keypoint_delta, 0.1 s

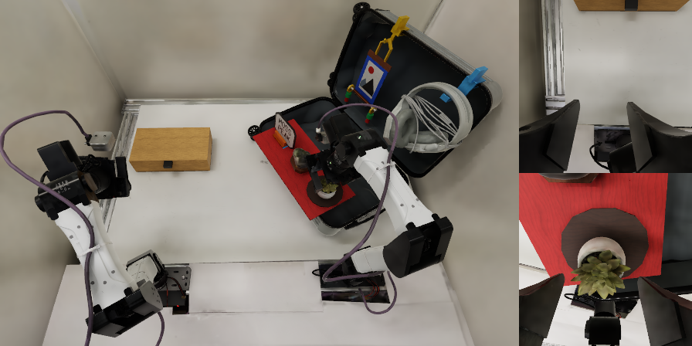R 224 755 419, -8 96 26, 95 0 31, 86. L -372 672 364, -5 74 67, 100 1 6, 54. Camera 950, 1 86 52, 100 -2 0

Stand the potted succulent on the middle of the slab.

R511465481488495509498499508 L500500500504500500496500500
